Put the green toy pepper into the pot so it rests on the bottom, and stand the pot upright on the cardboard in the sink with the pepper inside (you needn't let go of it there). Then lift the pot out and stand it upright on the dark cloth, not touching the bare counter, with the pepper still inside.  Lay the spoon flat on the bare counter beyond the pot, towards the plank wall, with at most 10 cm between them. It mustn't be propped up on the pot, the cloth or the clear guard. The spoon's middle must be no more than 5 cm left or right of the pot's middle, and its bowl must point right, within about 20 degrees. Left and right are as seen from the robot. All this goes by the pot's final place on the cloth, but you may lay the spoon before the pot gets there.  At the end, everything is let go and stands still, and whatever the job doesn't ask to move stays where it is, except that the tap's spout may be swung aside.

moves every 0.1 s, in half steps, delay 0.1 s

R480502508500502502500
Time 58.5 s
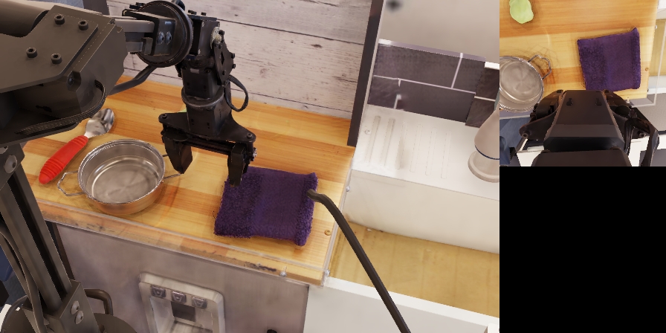C548 R494631363506600499407506536050

R466504518499504504500
R439502533499504504495
R416502545499506504495
R402498554502504502494
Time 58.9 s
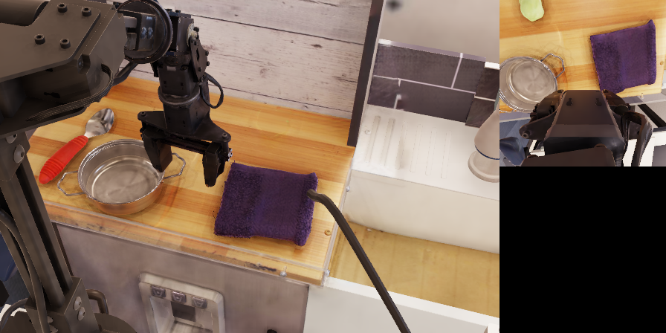C548 R486633366505600496409506541048

R398498556502504502500
R394500555501504504494
R394500555501506504495
R405506549501506504494
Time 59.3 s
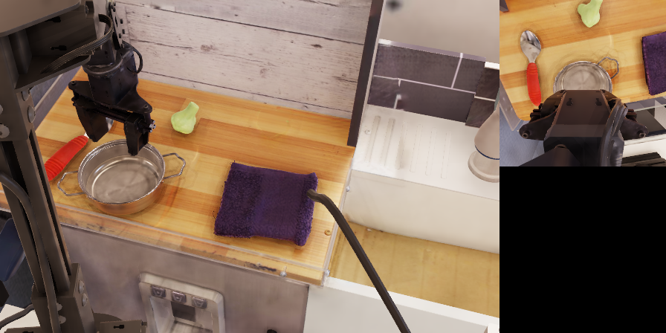C548 R466632376504600497412505547041

R416510545501504504500
R443532534502504502500
R463548525
R489552506
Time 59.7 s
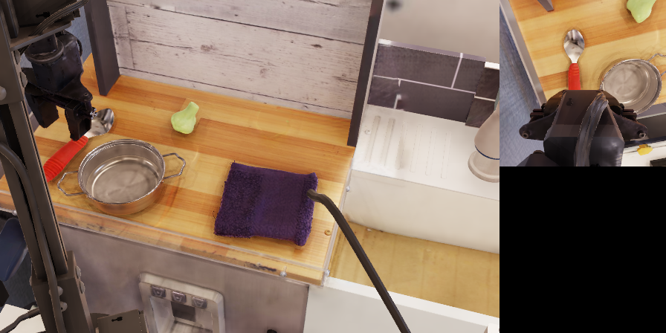C548 R452637384503600497413504550036

R503546496498502502500
R505524495
R506510499
R506504501
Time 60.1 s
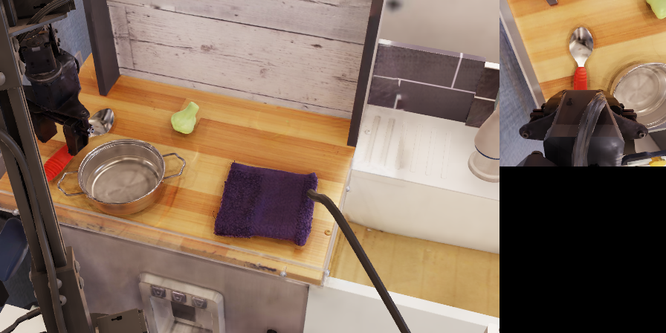C548 R450643385502600498413503550036

R506502503
R506502503
R506502503
R504502503
hold
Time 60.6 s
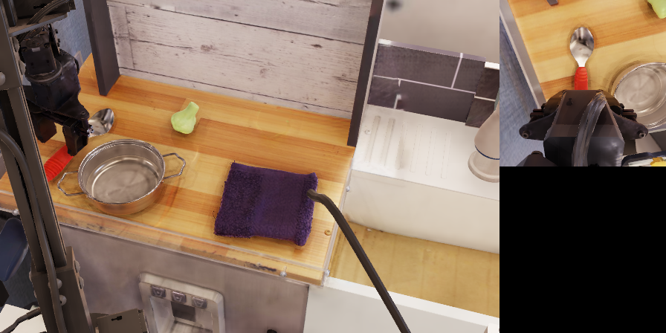C548 R450643385502600498414502550036

hold
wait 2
R504516501
R507534503
R508532500
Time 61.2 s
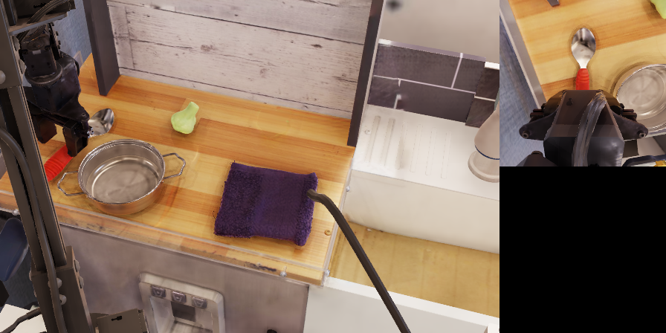C548 R449645385501600499414501550036

R505524497
R504512499498502500464
R504506499498502500464
R502502500500500500479
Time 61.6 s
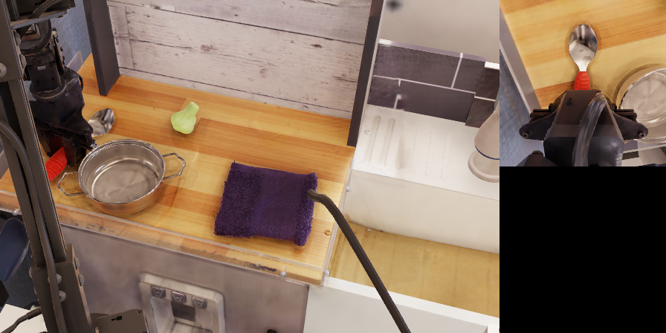C548 R450649385501600498413502550022

R504500501500500500480
R504500501500500500480
R502502498500500500480
R502500500
R503466507502500500490
R501434515506500501490
R524436503502518500490
R547442489500534498490
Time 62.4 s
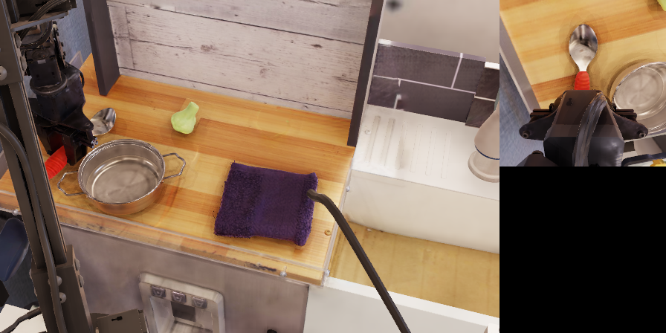C548 R451645383502600495414504551021

R584466486502564498490
R610482489504586499490
R627496488502592500490
R629498496502590500490
